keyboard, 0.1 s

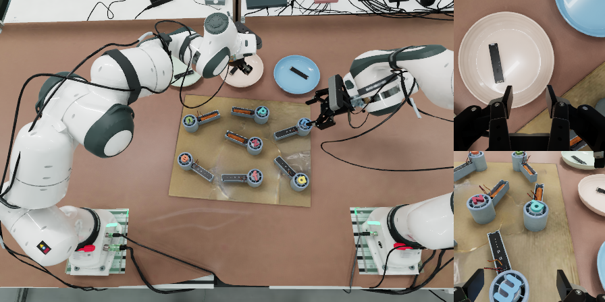R 279 933 479, -71 70 5, 8 1 100, 88. L 35 912 678, 23 93 27, 70 3 -71, 46. Camera 1037, -3 94 34, 100 3 0

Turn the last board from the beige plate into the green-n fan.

R> r5 w5 j2 x3 L> a8 f17 w14 q2 x1
